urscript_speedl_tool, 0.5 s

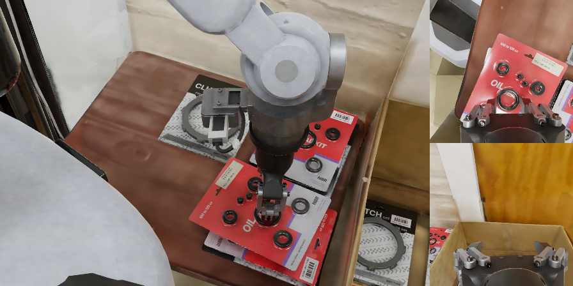R 422 408 222, 21 57 79, 97 0 -26, 90. L 79 667 381, 1 100 -3, 7 3 100, 39. Camera 731, 0 80 60, 100 0 0

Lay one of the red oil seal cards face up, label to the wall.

speedl(in_tool([0.000, 0.000, 0.000, 0.00, 0.00, 0.00]), a=5) # right
rq_move(0) # right
speedl(in_tool([0.084, 0.084, 0.001, -0.02, 0.00, 0.45]), a=5) # left
rq_move(255) # left
